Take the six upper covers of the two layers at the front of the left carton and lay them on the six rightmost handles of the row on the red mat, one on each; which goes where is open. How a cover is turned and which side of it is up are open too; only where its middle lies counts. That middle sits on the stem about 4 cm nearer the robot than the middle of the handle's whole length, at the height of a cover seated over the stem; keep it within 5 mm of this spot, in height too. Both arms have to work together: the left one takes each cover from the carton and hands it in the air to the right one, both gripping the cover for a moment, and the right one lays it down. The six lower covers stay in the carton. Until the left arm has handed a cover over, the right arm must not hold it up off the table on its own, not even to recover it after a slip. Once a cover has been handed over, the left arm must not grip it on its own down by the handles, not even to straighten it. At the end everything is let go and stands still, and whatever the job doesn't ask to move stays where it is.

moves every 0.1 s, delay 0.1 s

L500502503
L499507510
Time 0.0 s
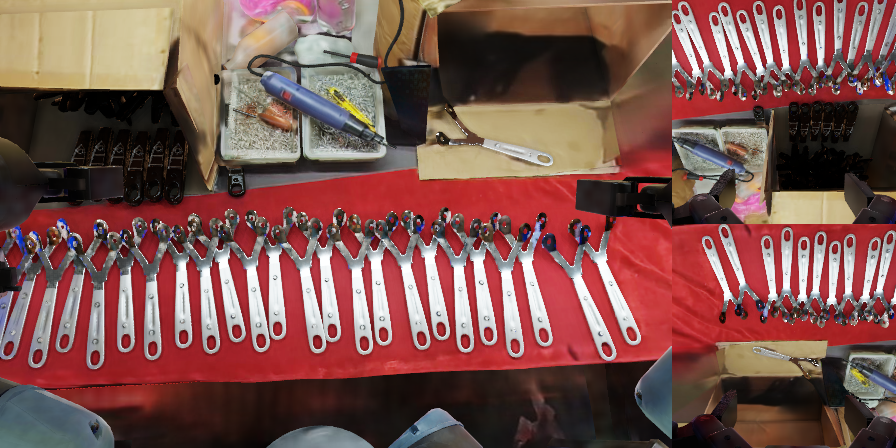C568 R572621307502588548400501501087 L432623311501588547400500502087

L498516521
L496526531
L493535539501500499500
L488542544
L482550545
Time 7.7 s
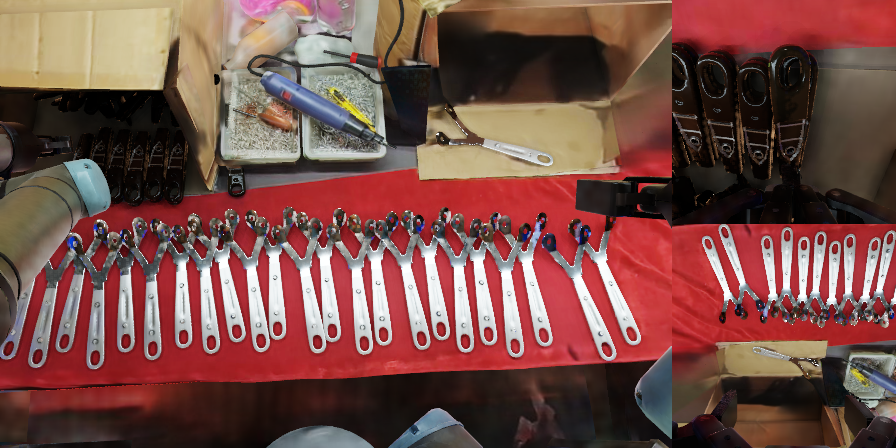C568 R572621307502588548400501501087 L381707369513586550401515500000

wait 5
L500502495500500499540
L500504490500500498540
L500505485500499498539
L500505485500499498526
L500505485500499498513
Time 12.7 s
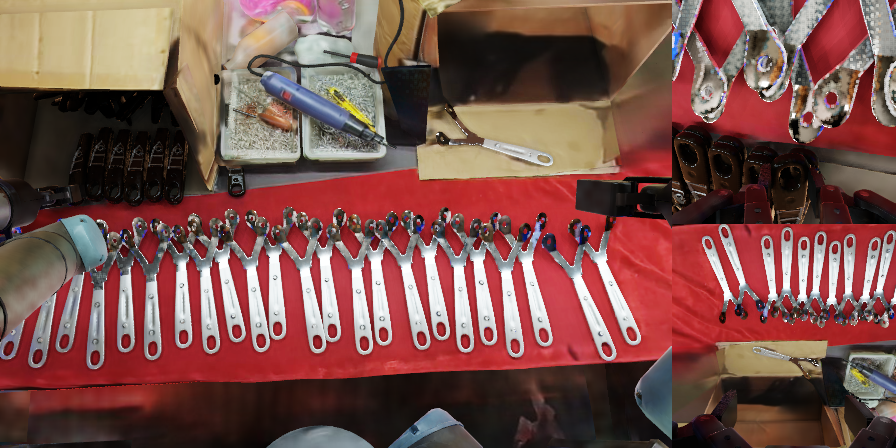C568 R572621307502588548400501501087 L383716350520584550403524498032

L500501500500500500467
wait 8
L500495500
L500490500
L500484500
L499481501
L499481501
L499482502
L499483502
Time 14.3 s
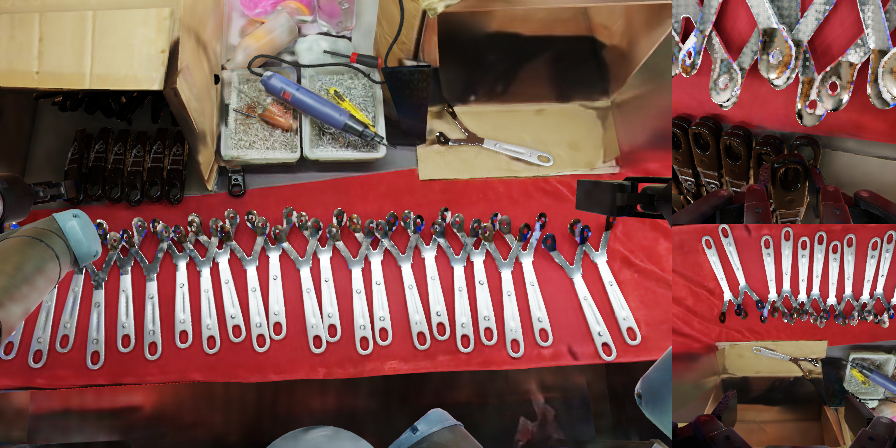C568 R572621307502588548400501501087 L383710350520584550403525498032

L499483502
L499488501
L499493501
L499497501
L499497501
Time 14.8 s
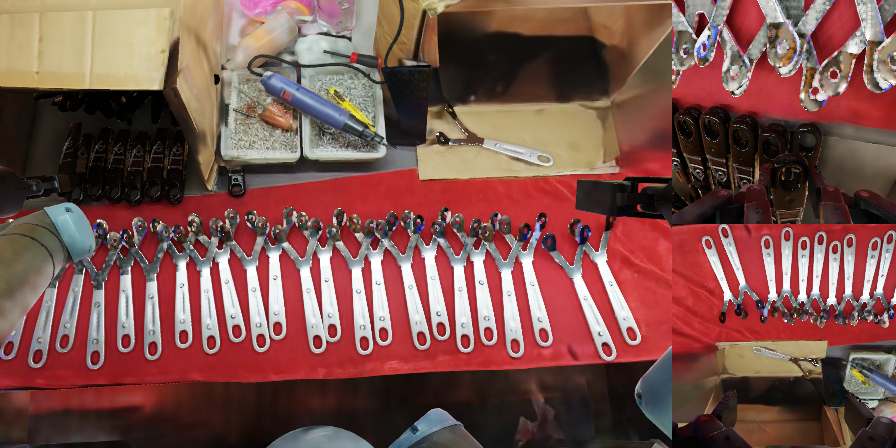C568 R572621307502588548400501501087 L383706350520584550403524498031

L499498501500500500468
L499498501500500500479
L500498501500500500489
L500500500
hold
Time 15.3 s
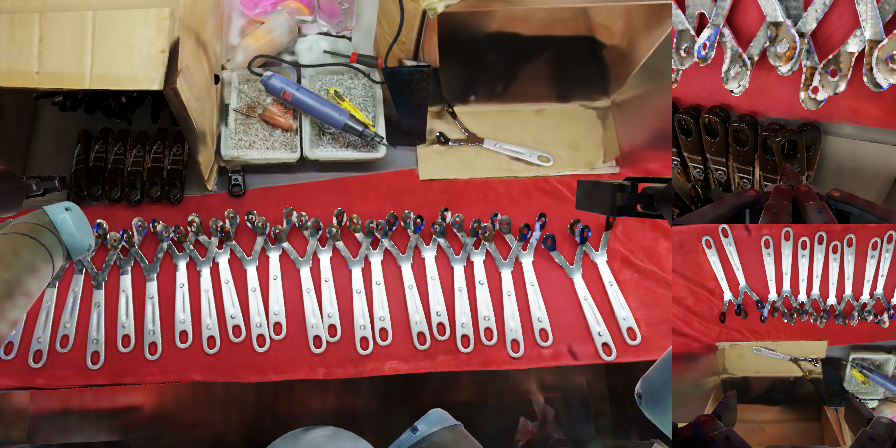C568 R572621307502588548400501501087 L383706350520584550403525498000

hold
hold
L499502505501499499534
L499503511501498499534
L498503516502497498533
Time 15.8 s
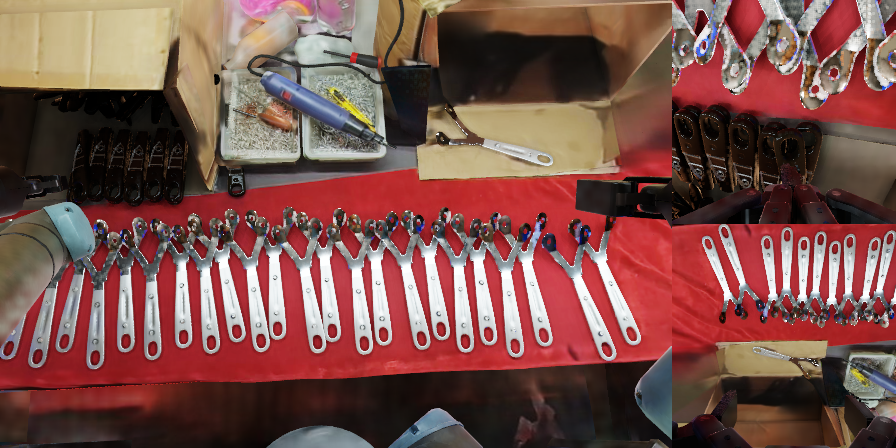C568 R572621307502588548400501501087 L383707352520584551403525497013

L498502517502497498520
L498503517502497498507
L498503516502497499500
L499502511
L498501510502498499500
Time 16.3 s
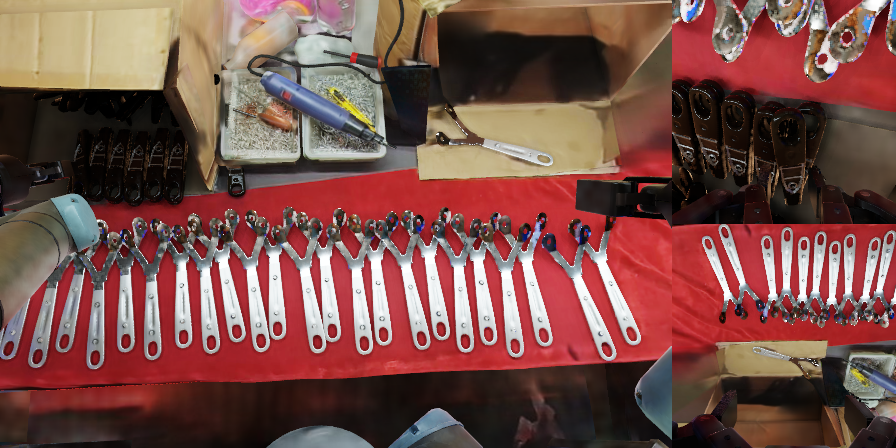C568 R572621307502588548400501501087 L382708358520582554404528494033

L499501510
L499501512502498499500
L499502510
L498502510501498499500
L498501509
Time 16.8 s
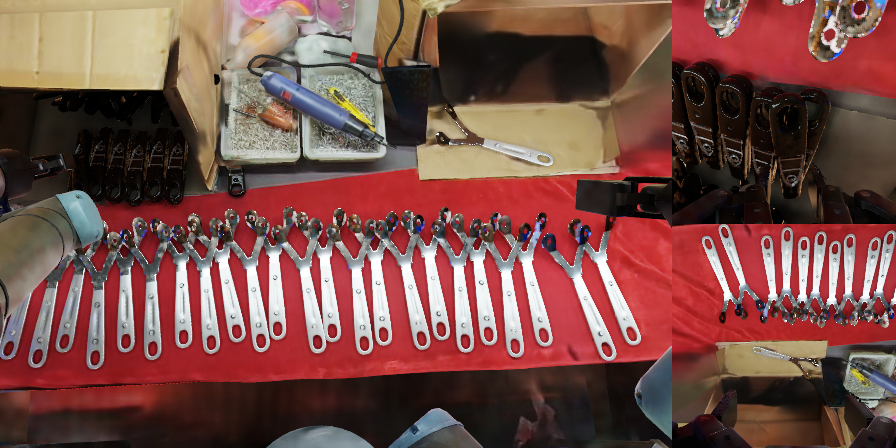C568 R572621307502588548400501501087 L382709362520581556405529492033

L499500508501498499500
L499500507
L500501507502499499500
L499501507
L500501506501499499500
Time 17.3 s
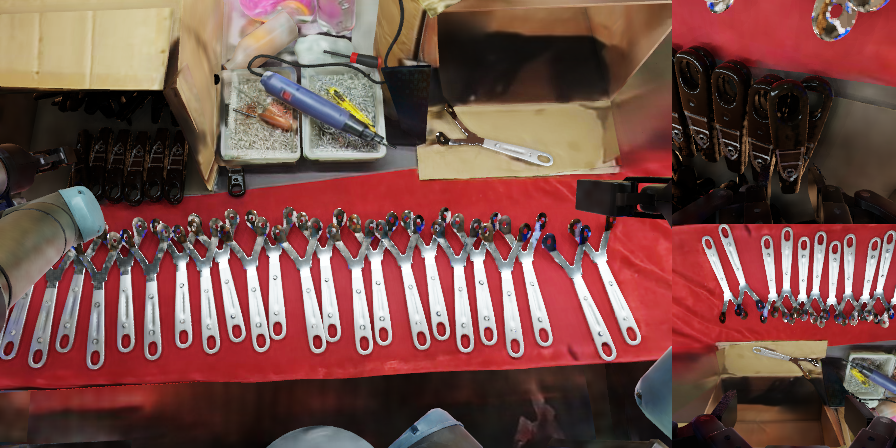C568 R572621307502588548400501501087 L381710365520579558405531491033

L498500506
L499501505
L499500505501499500500
L500501503
L499500504
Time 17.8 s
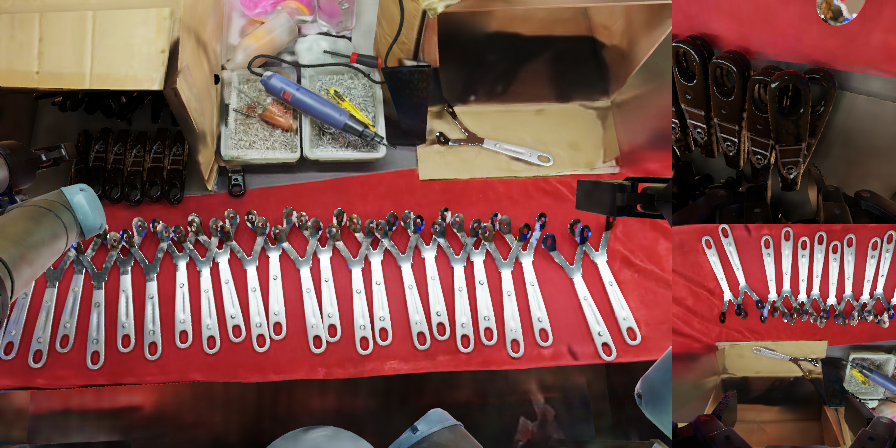C568 R572621307502588548400501501087 L381710367519579559406531489033

L500501503
L499500504
L500500503501499499500
L499500503
L500500503
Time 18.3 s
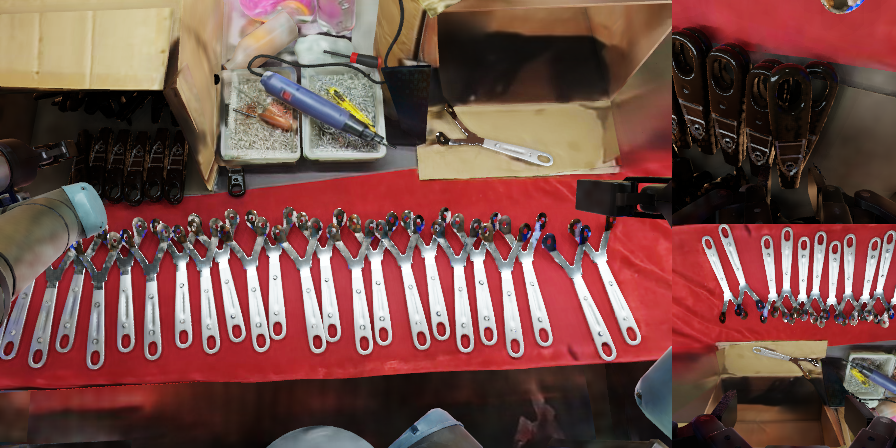C568 R572621307502588548400501501087 L381710369520578559406532489033

L499501503
L499500504
L499500504
L500500503
L500501503500499500500
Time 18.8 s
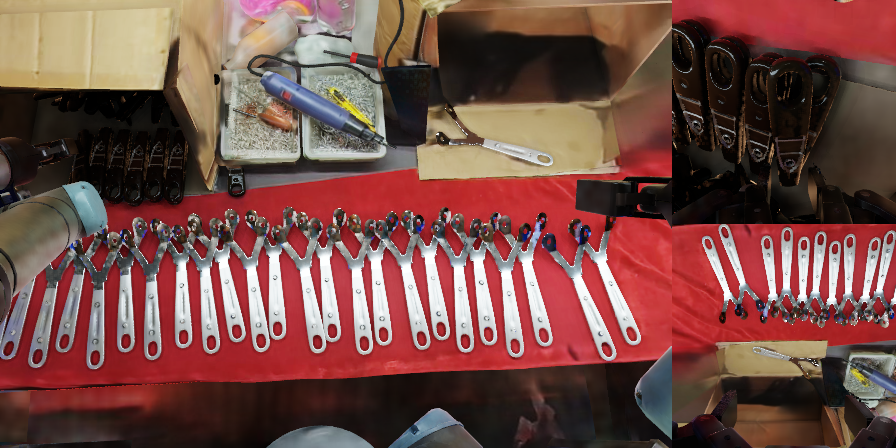C568 R572621307502588548400501501087 L381711370520578560406532489033

hold
hold
hold
hold
L500501501502499498500
L501503500502499497500
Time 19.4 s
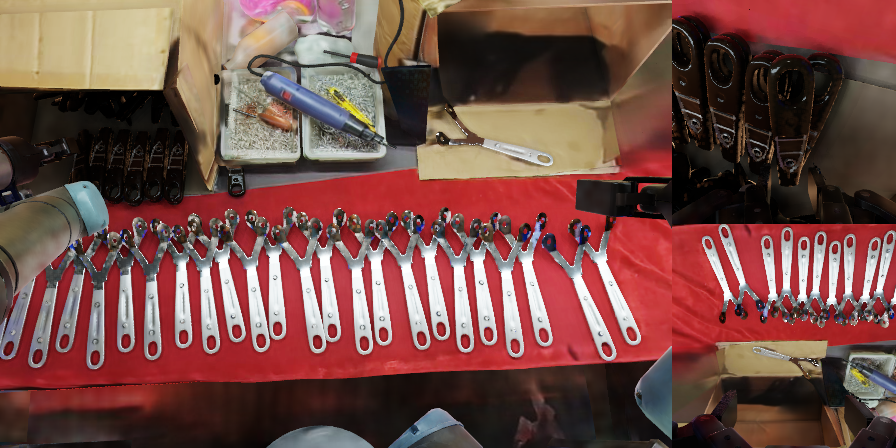C568 R572621307502588548400501501087 L381711370519578560406533488033

L501505500503499497500
L501506499502499497500
L501506499502499497500
L501504499
L501503499
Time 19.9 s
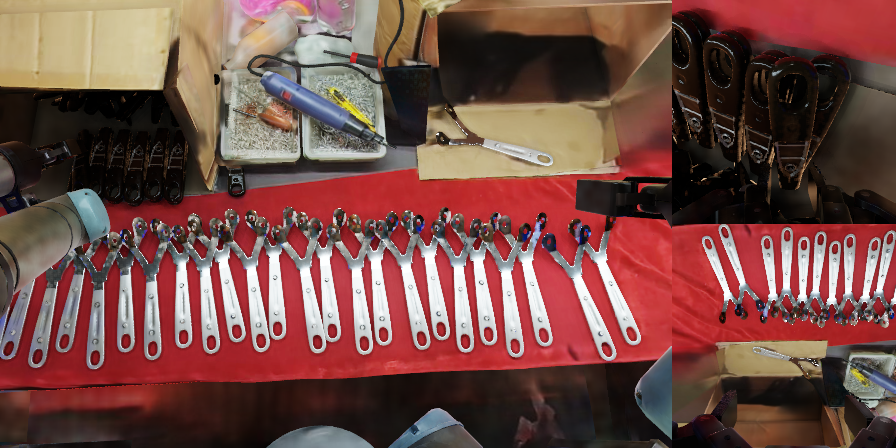C568 R572621307502588548400501501087 L381713370522574563408537488033

L501503499
L501503499
L501504499
L501504499
L501504500
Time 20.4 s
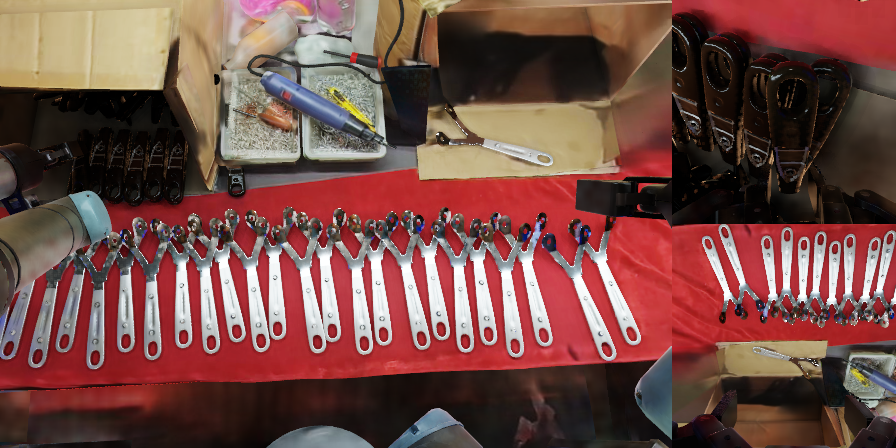C568 R572621307502588548400501501087 L382714370522574563408537488033

L501503500
L501502500
L501501500
L501502499
L501502499
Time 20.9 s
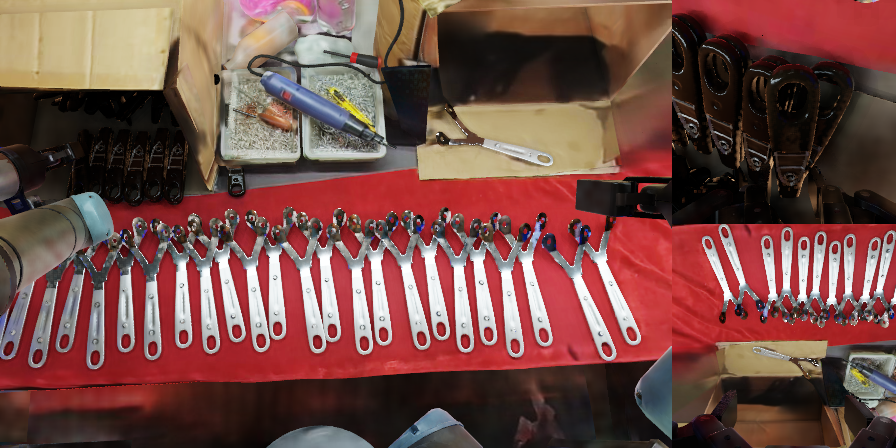C568 R572621307502588548400501501087 L382715371522574563408537488033

L501502499
hold
hold
L500501499500500500466
L500501500500500500466
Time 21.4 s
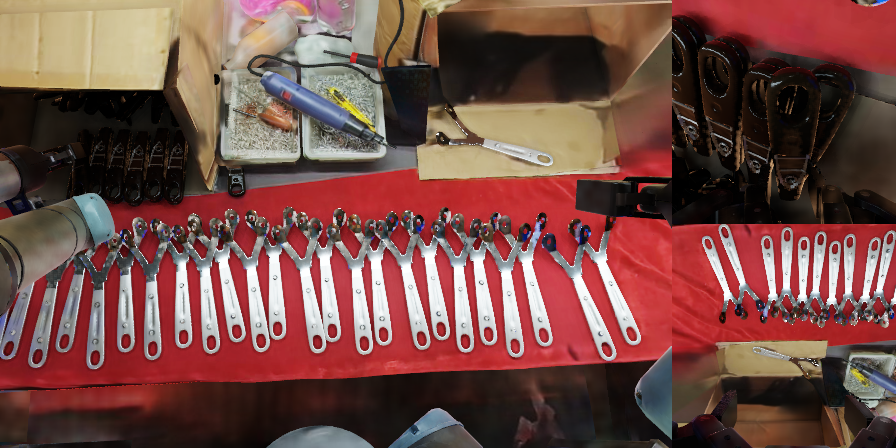C568 R572621307502588548400501501087 L382715370522574563408537488032

L500501500500500500467
L500500500500500500472
L500500500500500500472
L500500500500500500472
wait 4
L500499500
L500497500
L500497500
L500497500
hold
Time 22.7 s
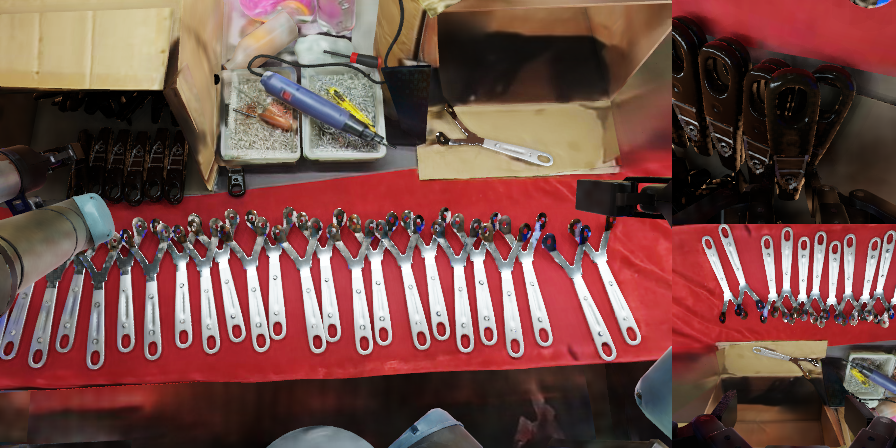C568 R572621307502588548400501501087 L382715370522574563408538488027

hold
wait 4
L500496500
L500491500
L500487498500500504490
L500485497499501508490
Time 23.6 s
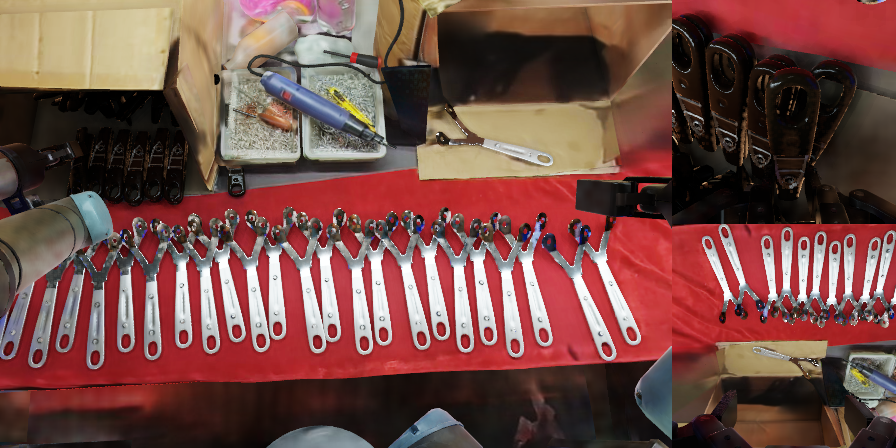C568 R572621307502588548400501501087 L382712370521574563408537488027

L500485495499502511490
L500485494499503512490
L500491495499502508490
L500492494499502508490
L500492493499501509490
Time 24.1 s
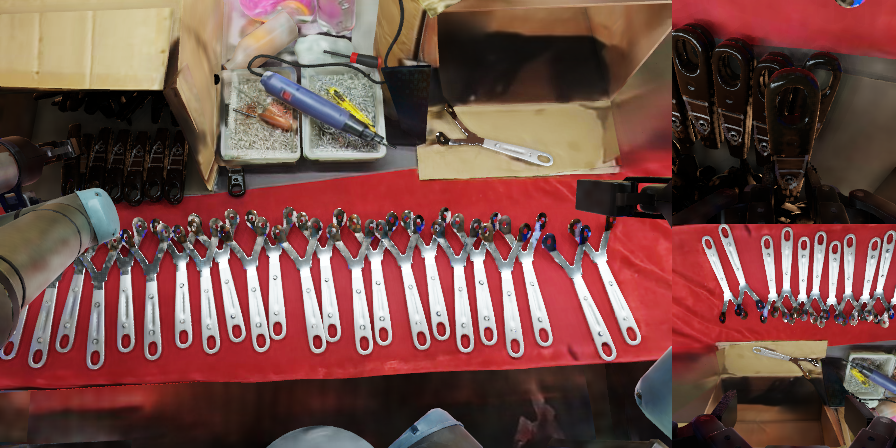C568 R572621307502588548400501501087 L382707368512578561403522490027

L501492494499501508490
L501497497500501504490
hold
hold
hold
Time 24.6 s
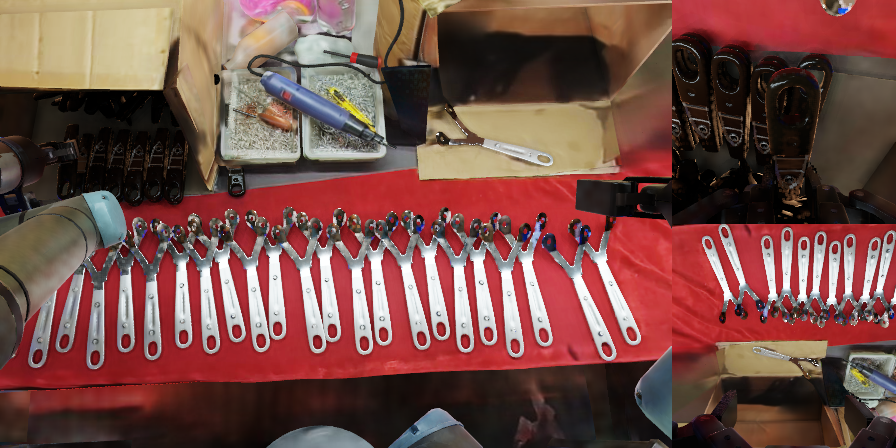C568 R572621307502588548400501501087 L382704367507579561402515492027

hold
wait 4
L506497498
L525489491499502501490
L550478480499505503490
L572470466499508505490
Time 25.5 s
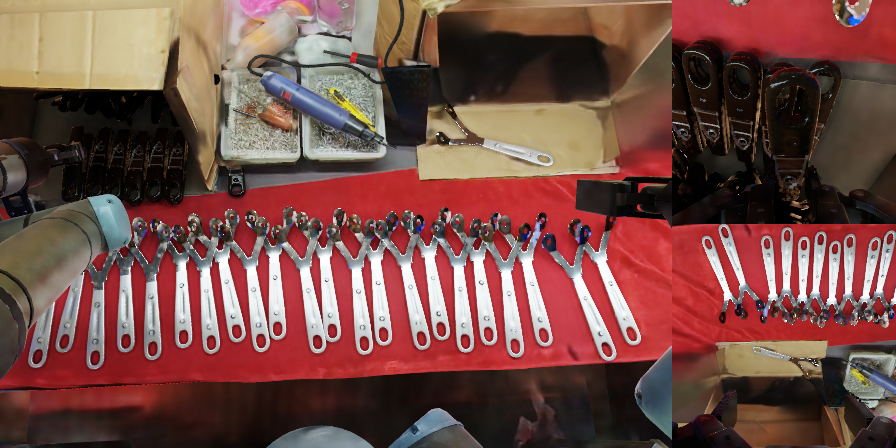C568 R572621307502588548400501501087 L390702363508580560401514494027

L582469452500510506490
L584472439500511506490
L577479429501512506490
L566488425501511507490
L551497428502511506490
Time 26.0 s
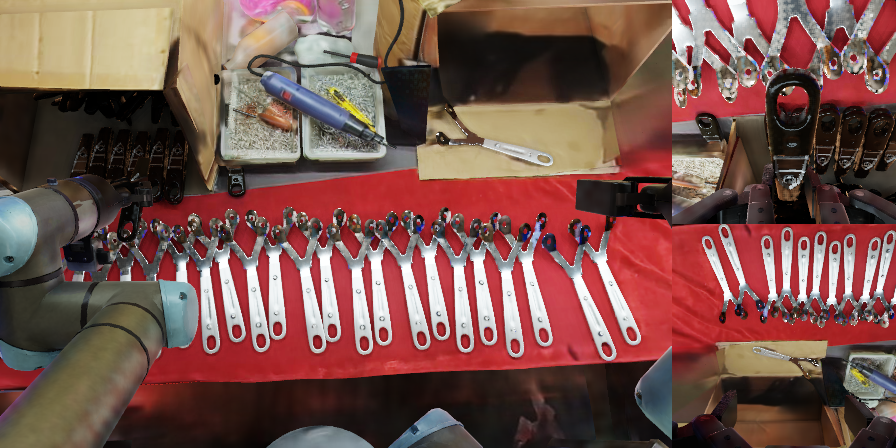C568 R572621307502588548400501501087 L426691336510580559401504511027

L537503437502509505490
L523506451502507504490
L513505469501504503490
L505503487
L501501497
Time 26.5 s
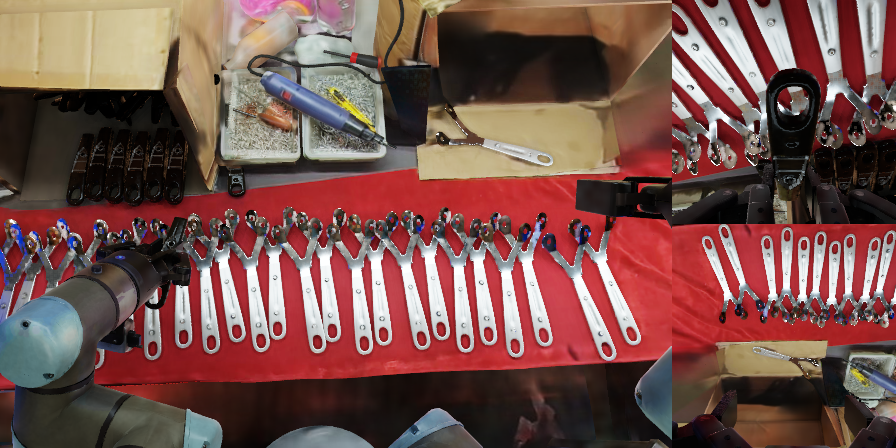C568 R572621307502588548400501501087 L436693316511580559402498521027

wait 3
R498500502
R494501508499500503500
R487503516497500506500
R479506526495500510500
R469509534492500512500
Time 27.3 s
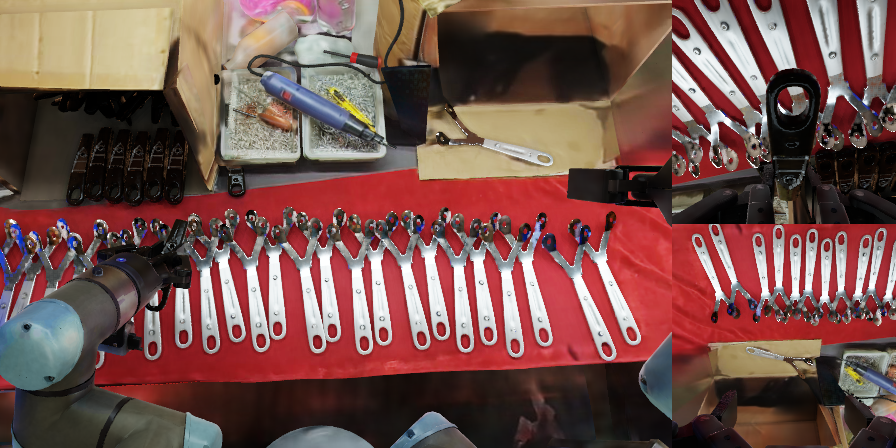C568 R568622311496589545400495501087 L436693316511580559402498521027

R459513541490500513500
R447519545487500513500
R434526548485500513500
R421532548483500512500
R408539545481501510500
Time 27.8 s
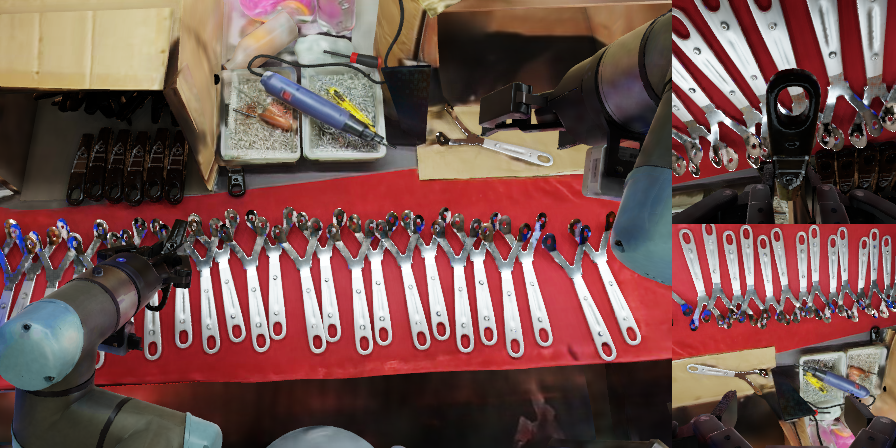C568 R546630329479594528403477504087 L436693316511580559402498521027

R396547537479501506500
R386554528479501503500
R380560515479501500500
R377564503480501498500
R380566490481501495500
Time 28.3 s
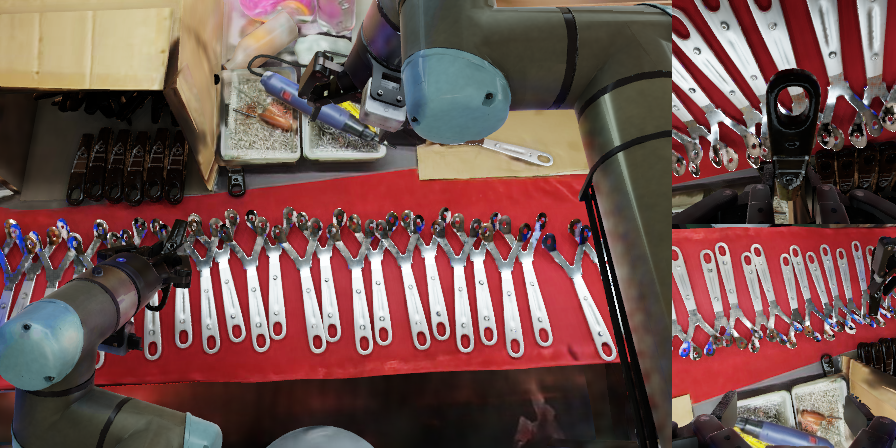C568 R491656342473596495405474515087 L436693316511580559402498521027

R386565478483500493500
R397562469486500492500
R411557465488500492500
R429549466491501492500
R448537472494501493500
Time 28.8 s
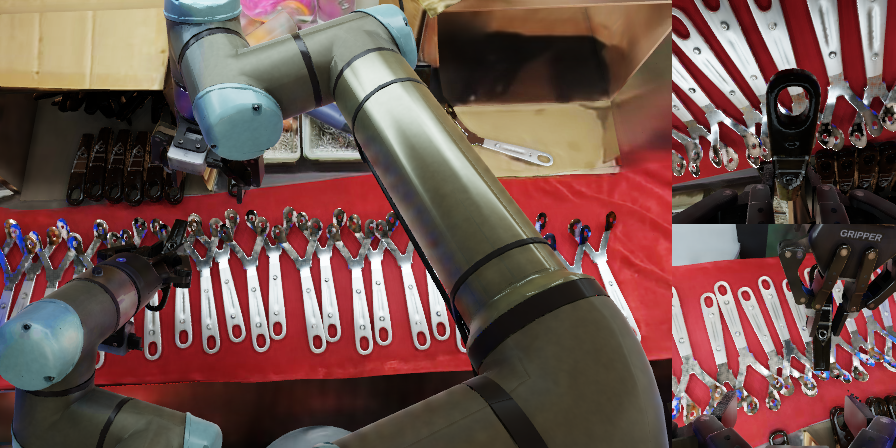C568 R446683329484595474403489519087 L436693316511580559402498521027

R469523481496500496500
R486510493
R496503499
hold
hold
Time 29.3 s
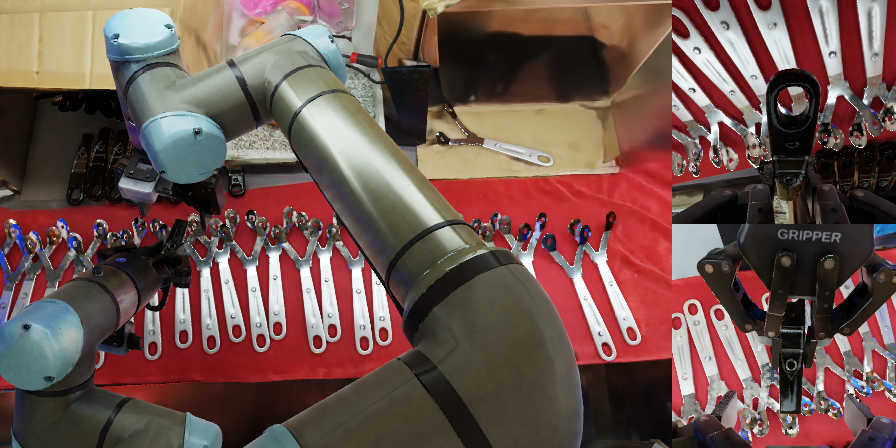C568 R438689325487595470402493520087 L436693316511580559402498521027

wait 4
L501496501500500503490
L502493502501500506490
L503490501501500506490
L502491500
L501492499
L501494500
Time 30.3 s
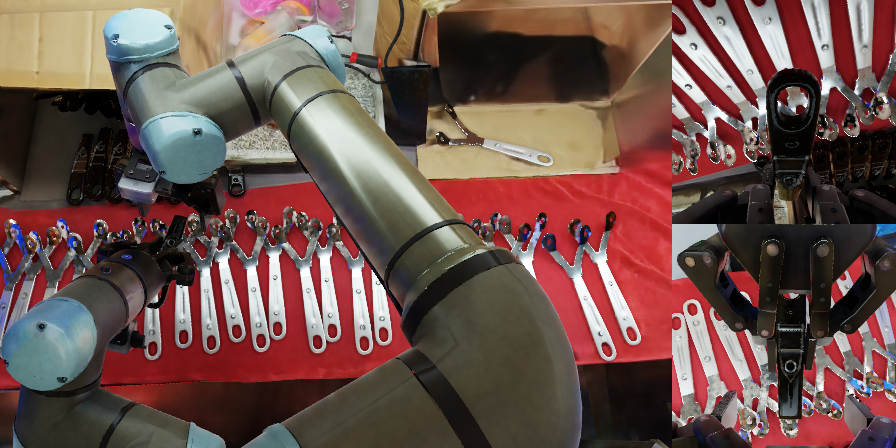C568 R438689325487595470402493520087 L437690317506580560402492521027

L500497500
hold
hold
hold
R500500500500500500460
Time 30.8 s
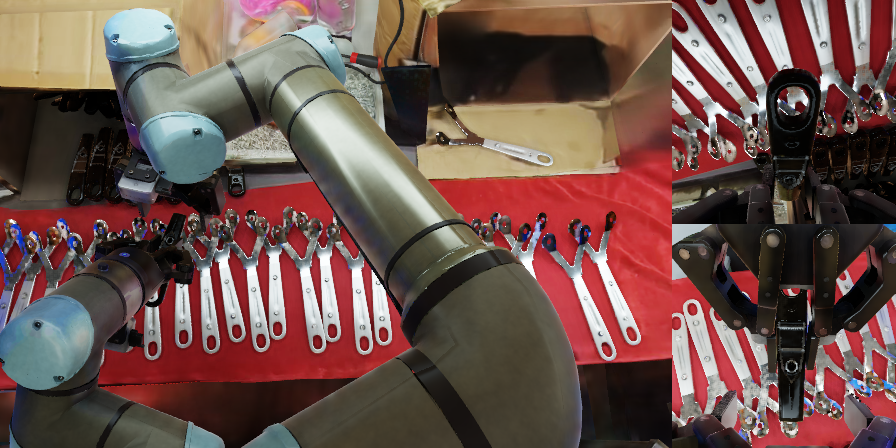C568 R438689325487595470402493520087 L437688317506579560402492521027

R500500500500500500460
R500500500500500500460
R500500500500500500460
R500500500500500500460
R500500500500500500460
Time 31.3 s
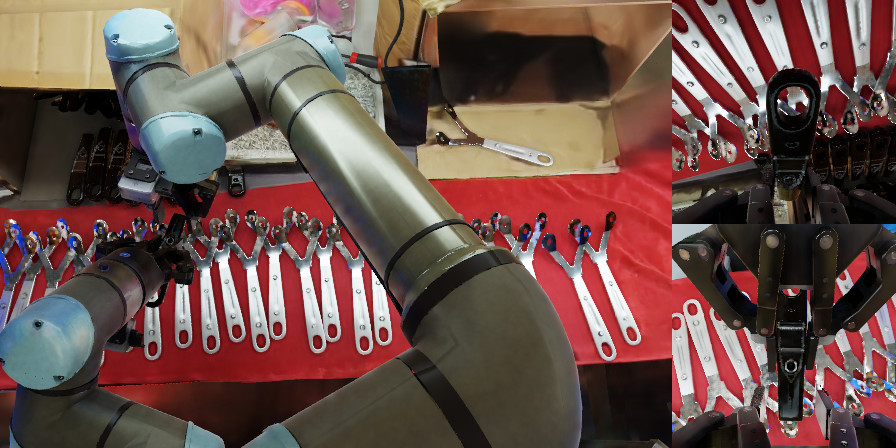C568 R438689325487595470402493520030 L437688317506580560402492521027

R500500500500500500470
R501500500500500500476
R501500500500500500476
R501500500500500500476
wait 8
L500500500500500500514
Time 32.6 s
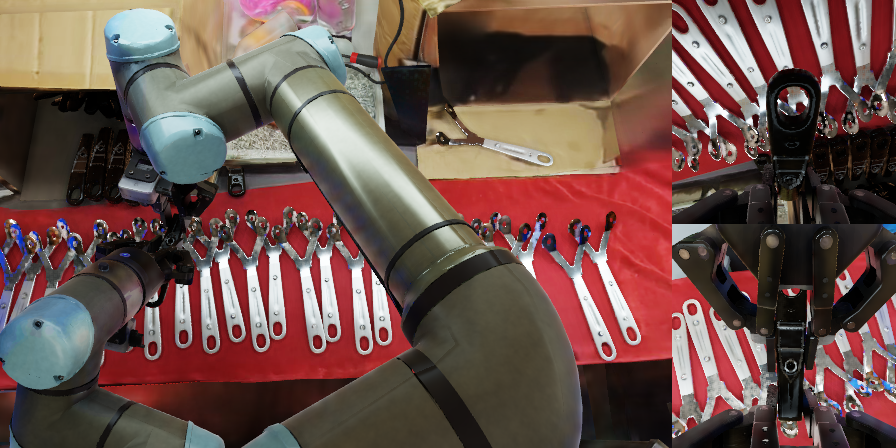C568 R438689325487595470402493520024 L437688316506580560403492521027

hold
L500499499
L500498499500500500496
L500494495500500500489
L500490493500500500490
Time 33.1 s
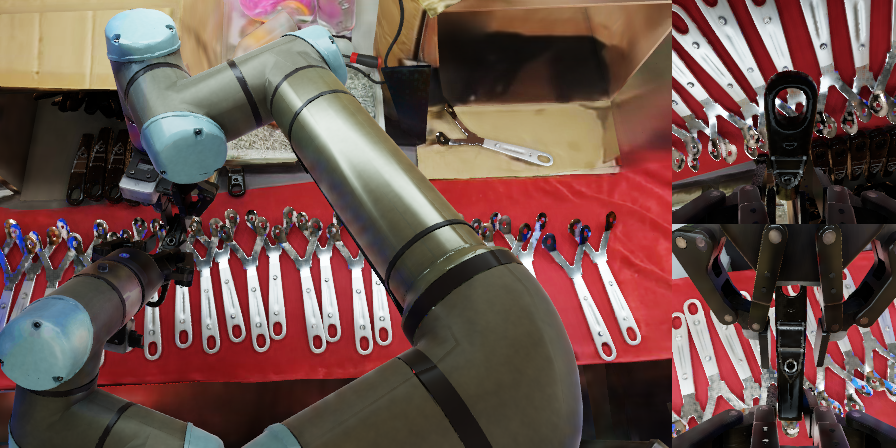C568 R439689325487595470402493520024 L437688316506580560403492521029

L499486490
L499486490
L500491494
L501496498
hold
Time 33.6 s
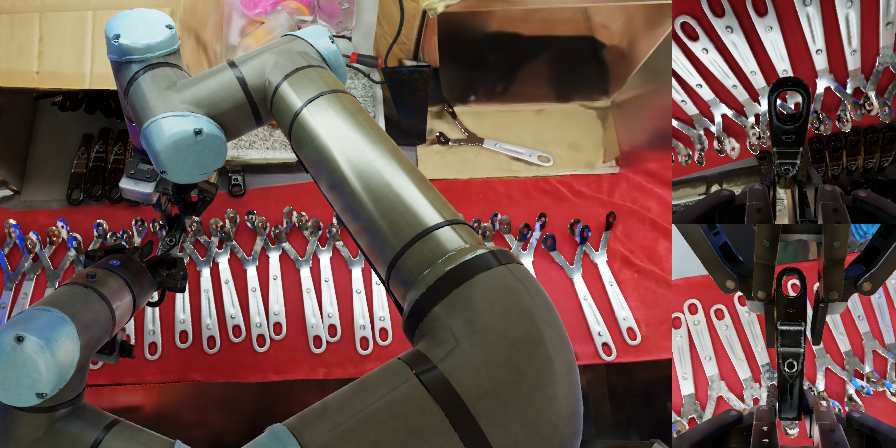C568 R439689325487595470402493520024 L437683313506580560402492521030

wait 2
R504500502
R516502510501499500490
R535505521503498500490
R555509532504497499490
R573511538504496499490
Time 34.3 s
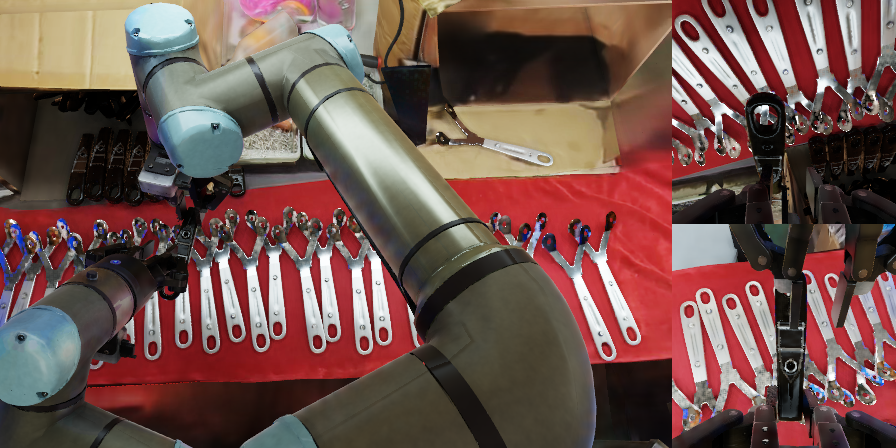C568 R449690331488595473402493517024 L437683313506580560402492521030

R590513541504494499490
R605514540505493499490
R618515535505493498490
R628516527504492498490
R635516516503492497490
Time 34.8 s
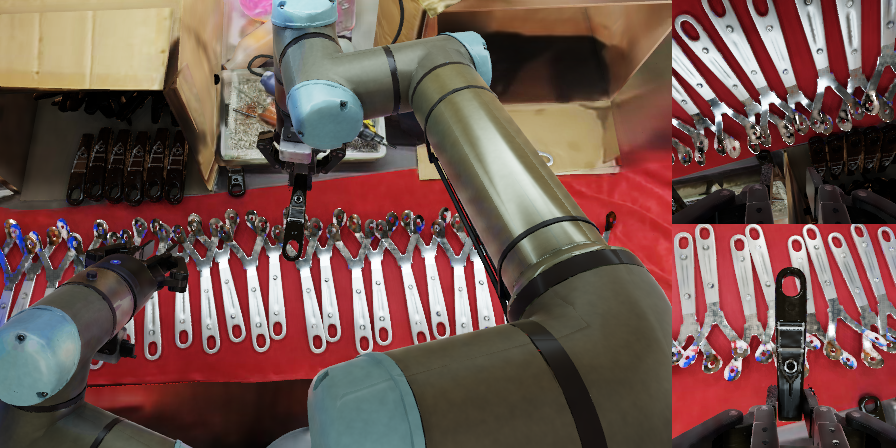C568 R497697347493597478400495507024 L437683313506580560402492521030

R638516504502491497490
R637516492501491496490
R633515479499491497490
R626514468498491497490
R617513459497492497490
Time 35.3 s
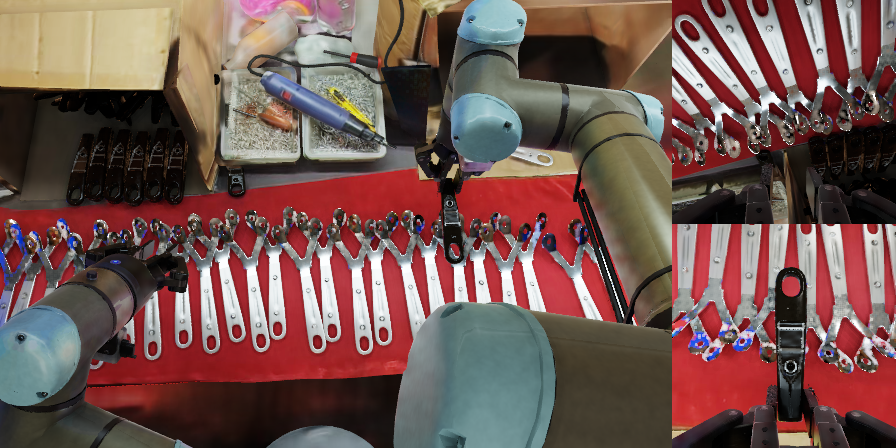C568 R558704343501598478400499492024 L437683313506580560402492521030

R604512453496492498490
R591510449496493499490
R577508449495494499490
R563507452496495499490
R548506459496496500490
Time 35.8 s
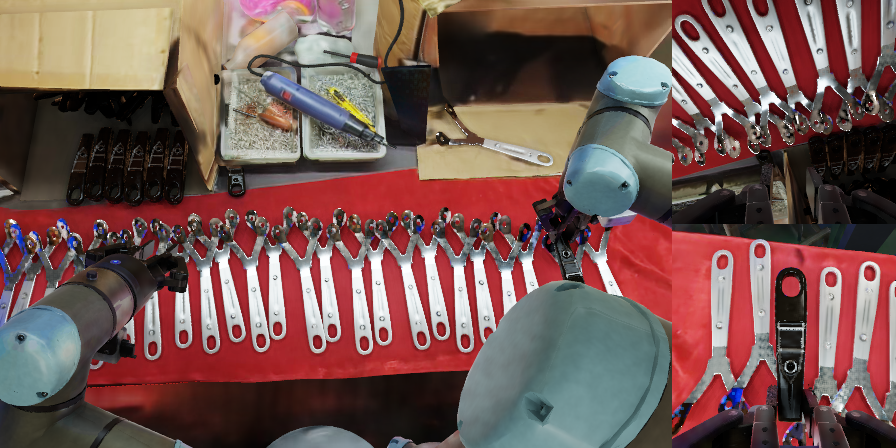C568 R598708321506596472402501482024 L437683313506580560402492521030

R534504468497497501490
R521502481
R509501492
R503501498
hold
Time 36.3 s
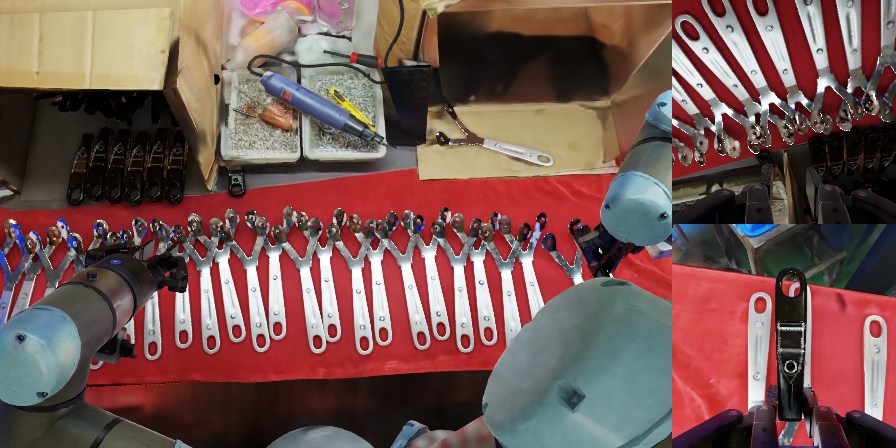C568 R607709312506595470402500479024 L437683313506580560402492521030

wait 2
L499499502
L498497509499499499500
L496494521498498498500
L494494534497497497500
L489496545496496497500
L482501555496495496500
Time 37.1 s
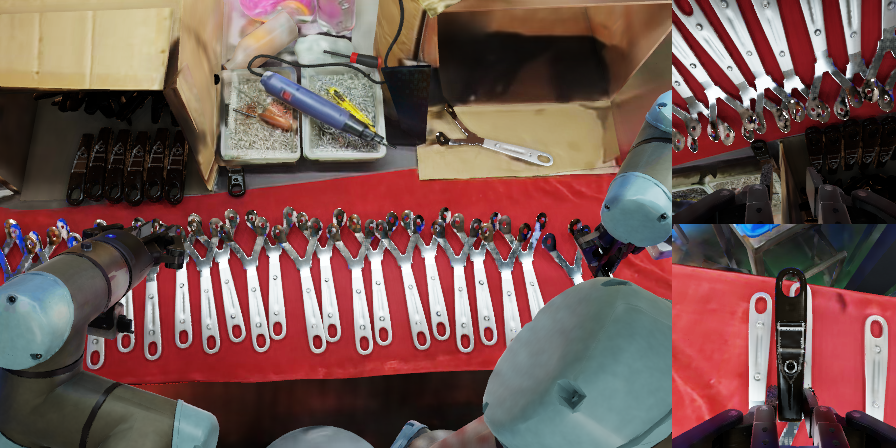C568 R607710312506595470402500479024 L435681321507581558402495518030

L474507563496494495500
L465516569497494494500
L455526570497494494500
L446536567497494494500
L440544561497494494500
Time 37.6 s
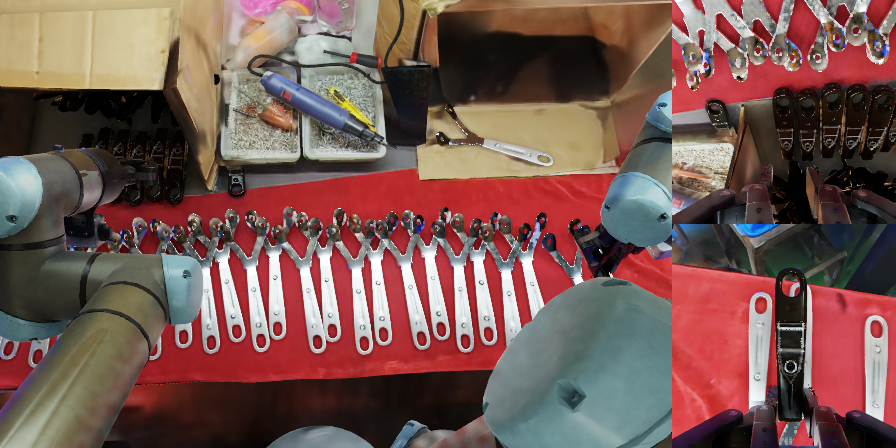C568 R607710312506595470402500479024 L418688354509583555401505508030

L438548552498494494500
L440549542499495494500
L447545531500495495500
L458538521500497496500
L473525511500498498500
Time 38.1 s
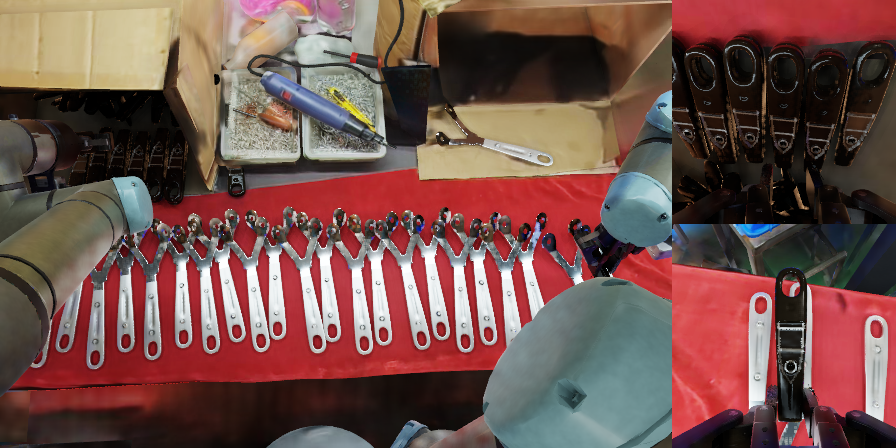C568 R607710312506595470402500479024 L393708372512583554401514500030

L487512504
L497503500
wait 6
R504503501 L500504500
R508507503 L500506501500500501500
R507506503 L500505501
